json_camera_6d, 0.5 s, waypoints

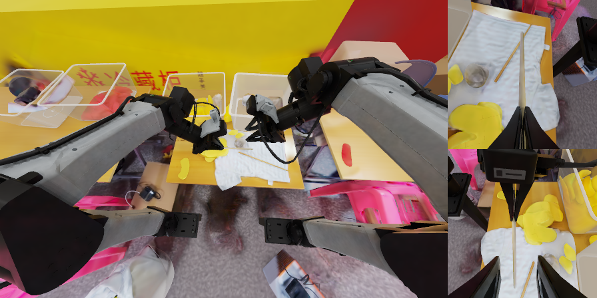R 81 -48 389, -73 30 62, 2 -89 45, 37. L -14 -9 449, 75 36 55, 2 82 -57, 5. Camera 509, -4 -44 -90
{"right": {"position": [0.081, -0.048, 0.389], "rotation": [-0.683, -0.338, -0.648, 0.016, -0.893, 0.449], "gripper": 0.037}, "left": {"position": [-0.014, -0.009, 0.449], "rotation": [0.659, -0.441, -0.610, 0.020, 0.820, -0.572], "gripper": 0.005}}

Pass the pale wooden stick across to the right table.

{"right": {"position": [0.079, -0.049, 0.386], "rotation": [-0.677, -0.338, -0.654, 0.013, -0.894, 0.448], "gripper": 0.037}, "left": {"position": [-0.007, -0.031, 0.418], "rotation": [0.624, -0.355, -0.696, -0.001, 0.890, -0.456], "gripper": 0.000}}
